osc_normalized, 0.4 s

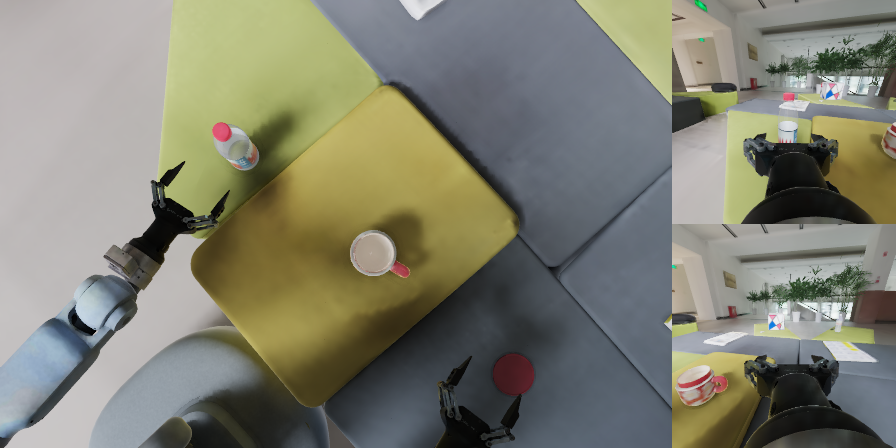R 545 -194 219, 96 17 -23, 17 -98 0, 103. L 406 430 138, 93 24 -27, 25 -97 0, 103. Camera 484 141 1059, 4 5 -100, 73 -68 0

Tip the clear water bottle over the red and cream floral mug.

[0.000, 0.000, 0.000, 0.000, 0.000, 0.000, -1.00, 0.071, 0.009, -0.023, 0.004, -0.001, -0.005, -1.00]
